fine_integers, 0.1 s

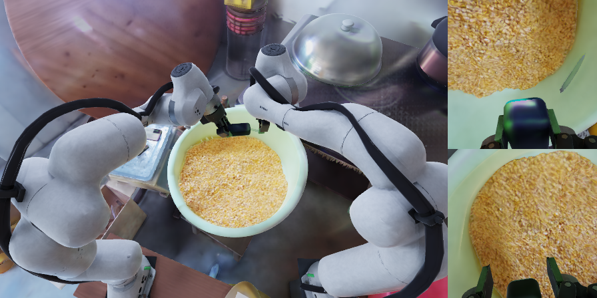R 506 -107 738, 0 0 -100, -99 -11 0, 62. L 491 16 719, 5 -39 -92, 99 12 1, 46. Camera -92 -3 1528, 52 3 -85, 4 -100 -1
50615,-10676,73800,-23448,20890,0,6250,49062,1611,71934,18618,21033,-3780,4552

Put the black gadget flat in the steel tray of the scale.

50610,-12123,75024,-23448,20872,69,6215,48723,3191,71741,18753,20813,-3880,592
